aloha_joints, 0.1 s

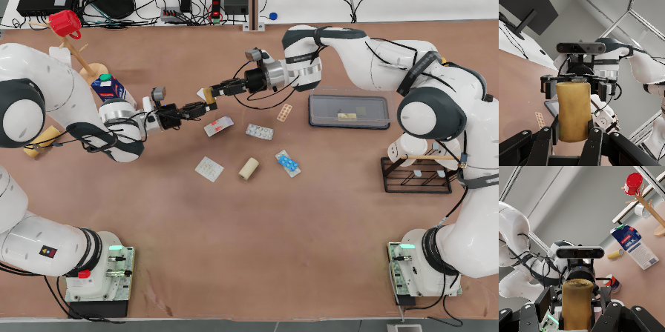R joints 22 53 22 -82 92 115 -92, 481 147 231, -27 96 0, 69 20 -69, 68. L joints -19 20 0 -143 -123 100 121, 450 150 199, 28 -96 1, -68 -19 71, 37. Camera -85 18 1038, 36 1 -93, 0 -100 -2
[-0.337, 0.357, -0.001, -2.503, -2.150, 1.738, 2.119, 0.42, 0.390, 0.928, 0.376, -1.427, 1.604, 2.012, -1.612, 0.77]

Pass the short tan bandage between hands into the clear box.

[-0.338, 0.347, -0.001, -2.508, -2.150, 1.743, 2.116, 0.00, 0.406, 0.938, 0.380, -1.412, 1.606, 2.025, -1.588, 0.76]
